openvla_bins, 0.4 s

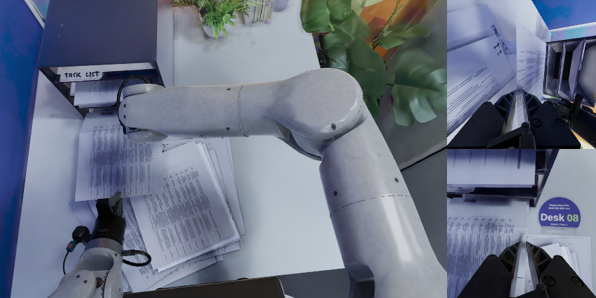R -169 -46 822, -10 7 99, 99 -10 11, 8. L -251 116 776, -6 -57 82, -5 -82 -57, 9. Camera 853, 0 -36 -93

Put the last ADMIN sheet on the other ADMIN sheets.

129 104 137 124 129 128 63 125 96 146 114 129 128 0
